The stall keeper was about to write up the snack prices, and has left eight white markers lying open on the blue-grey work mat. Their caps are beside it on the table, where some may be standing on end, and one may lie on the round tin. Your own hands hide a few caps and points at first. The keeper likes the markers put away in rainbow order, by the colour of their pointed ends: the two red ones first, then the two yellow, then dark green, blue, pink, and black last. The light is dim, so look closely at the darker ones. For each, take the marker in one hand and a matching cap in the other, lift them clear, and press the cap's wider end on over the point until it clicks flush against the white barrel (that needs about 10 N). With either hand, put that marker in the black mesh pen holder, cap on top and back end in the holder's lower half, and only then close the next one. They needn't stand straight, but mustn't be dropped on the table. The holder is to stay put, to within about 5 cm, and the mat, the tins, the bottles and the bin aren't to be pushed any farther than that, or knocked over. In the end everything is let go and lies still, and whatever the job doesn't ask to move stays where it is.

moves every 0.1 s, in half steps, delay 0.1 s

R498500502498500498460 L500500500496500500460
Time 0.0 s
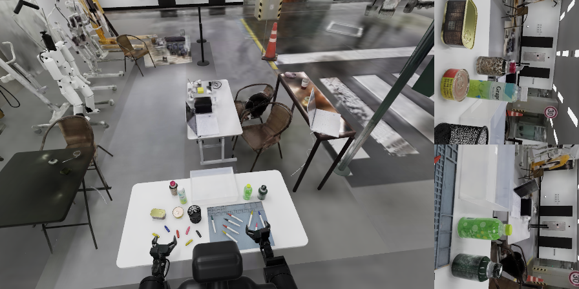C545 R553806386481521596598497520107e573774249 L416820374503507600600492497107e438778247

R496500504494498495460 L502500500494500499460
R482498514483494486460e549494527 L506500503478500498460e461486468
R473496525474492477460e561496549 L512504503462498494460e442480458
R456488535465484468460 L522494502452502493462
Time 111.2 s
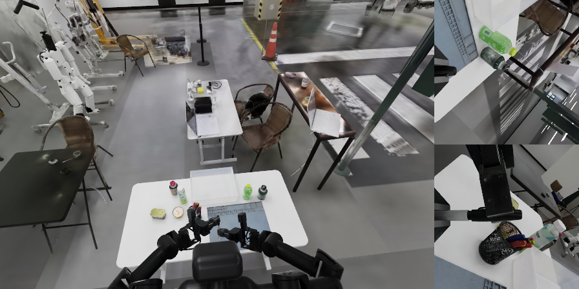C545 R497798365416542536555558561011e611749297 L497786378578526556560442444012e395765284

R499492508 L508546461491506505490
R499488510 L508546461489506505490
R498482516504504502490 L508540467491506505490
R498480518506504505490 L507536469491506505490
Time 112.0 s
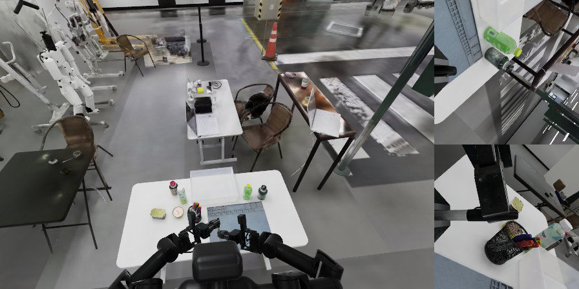C545 R497800363416543535555558560011e611749297 L497788375578527556560443444012e395765282

R500478520506504503490 L507534471491506505490
R498478520506504505490 L507534471491506505490
R500478520506502505490 L507534471491506505490
R500478520506502505490 L509534473491506505490
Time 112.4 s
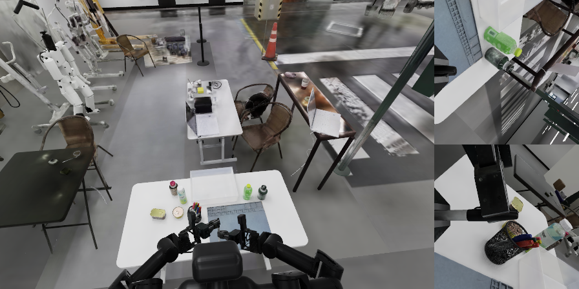C545 R497800363416543535555558560011e611749297 L497788375578527556560443444012e395765282

R500478520506504503490 L509534473491506505490
R500478522506504503490 L507534473491506505490
R500478520506504503490 L509534473491506505490
R500478520506504505490 L509534473491506505490
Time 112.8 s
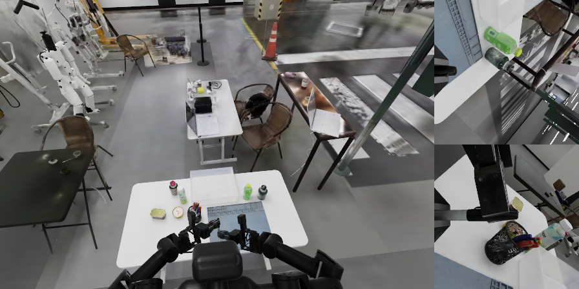C545 R497800363417543535555558560011e611749297 L497788375578527556560443444012e395765282

R500478520506502505490 L506524481494504503490
R500478520506502505490 L505516489494504503490
R500478522506504503515 L503496506496502502490
R500478520506504503515 L500478522500500500490
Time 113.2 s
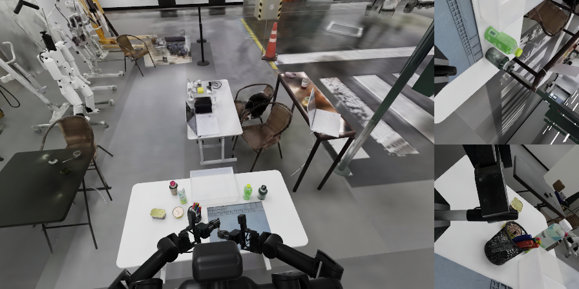C545 R497799364416542536555558560013e611749297 L498788376579528555560442445012e395764283

R505482513504502502512 L494482521
R511500491 L487482523506498501490
R532490481 L468486533515498508490
R551480473 L448482549525498513490
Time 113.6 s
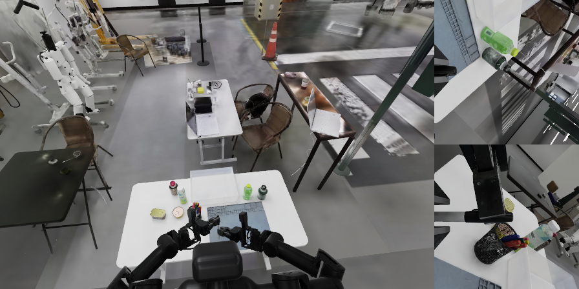C545 R500794365416539537554558561025e614745296 L496785380578527556560445442012e394763285

R560478470 L422478574534496518490
R558478470 L406478586542494521490
R541488478 L397482593544492525490
R522498486 L400488592541492527490
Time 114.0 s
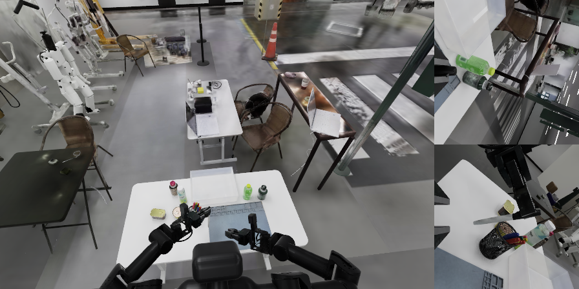C545 R510790361416540537554557561025e620737291 L481782393574521564567469433012e391760287

R507502491 L411490583536492522490e504500515
R503502494 L422496572530492519490e512506515
R500504496 L449506547519494512490
R502504496 L469516525509496507490
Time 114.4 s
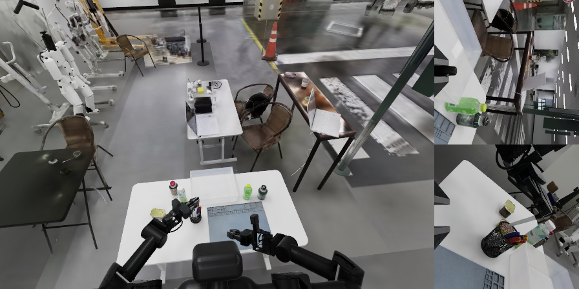C545 R512789360416540537554557561025e622734290 L465782408568516572573496432012e392759290

R502504496 L485538508
R502504496 L490560497
R500504498 L493578489
L491584489
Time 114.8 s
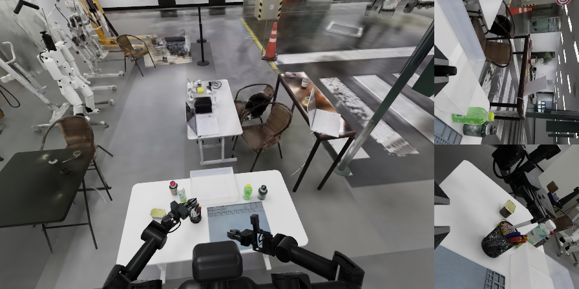C545 R512789360416540537555558561025e622734290 L461790410567514573574500432012e395762290

L491578491
L493568491
L494542495
L498524498
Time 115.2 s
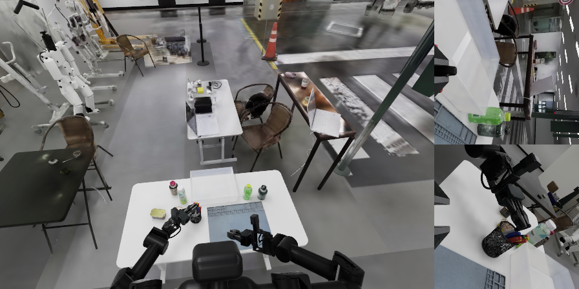C545 R512789360416540537555558561025e622734290 L459804408567515573574500432012e400766290

L498508500
hold
hold
hold
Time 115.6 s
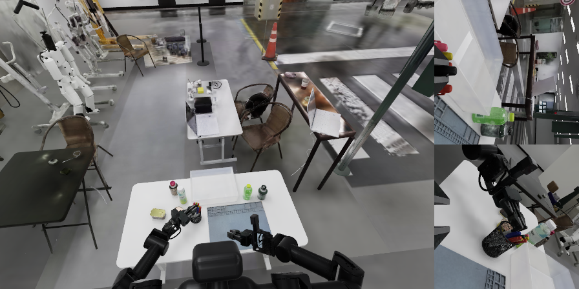C545 R512789360416540537555558561025e622734290 L459806407567515573574500433012e401767290

L500498500500500500518
L500498500500500500518
L493494493500500500514
L485490486
L471478475
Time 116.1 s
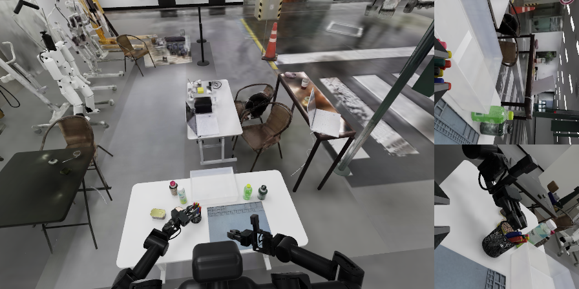C545 R512790360416540537555558561025e622734290 L459806406567515573573500432028e400766289

L462470464
L452466457
L453466453
L458470459
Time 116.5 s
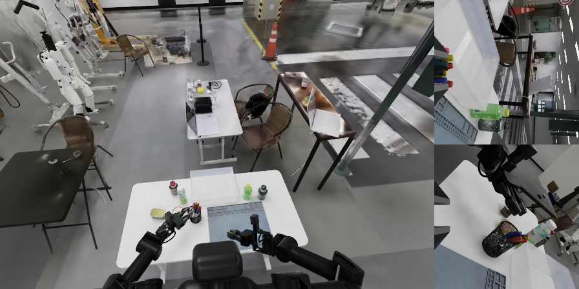C545 R512790360416540537555558561025e622734290 L452799399567514573574499432029e391761282

L465476466
L478484480
L487492489
L496494498
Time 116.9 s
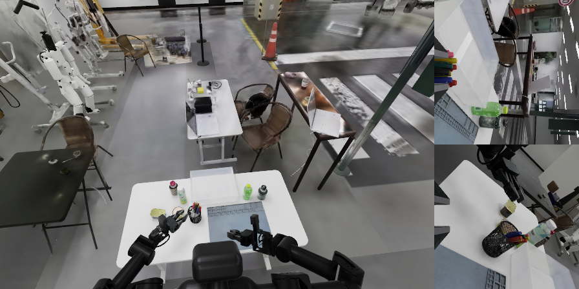C545 R512790360416540537555558561025e622734290 L446795393567515573574500432029e385756277

L496496502
L498496502
L498496502
L498496502
L496498502
hold
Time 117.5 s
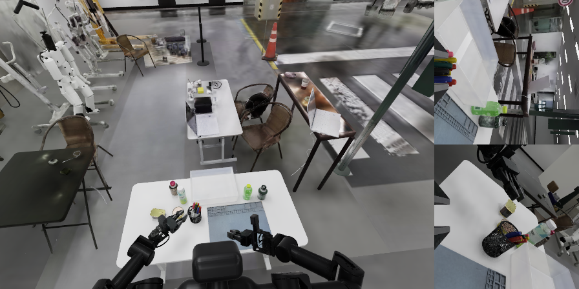C545 R512790360416540537555558561025e622734290 L446795393567515573574500432029e384756276

hold
hold
hold
hold
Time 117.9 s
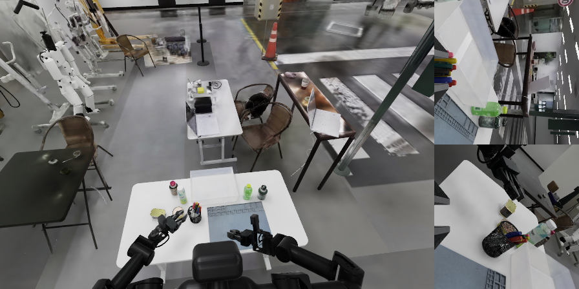C545 R512790360416540537555558561025e622734290 L446795393567515573574500432029e384756276

hold
hold
hold
hold
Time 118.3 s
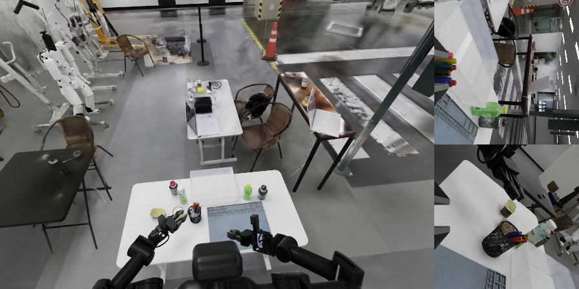C545 R512790360416540537555558561025e622734290 L446795393567515573574500432029e384756276

hold
hold
hold
hold
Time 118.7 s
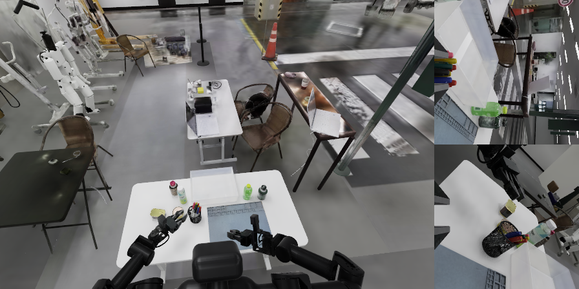C545 R512790360416540537555558561025e622734290 L446795393567515573574500432029e384756276

done
